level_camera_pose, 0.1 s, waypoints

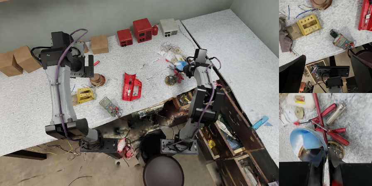R 284 804 572, 14 80 58, 39 50 -78, 6. L -282 614 415, 1 88 47, 100 0 -3, 87. Camera 913, -1 89 46, 100 1 0
R571701393514580558539550422006 L429653354501588547600500497087

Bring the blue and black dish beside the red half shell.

R557700393503579561551552431000
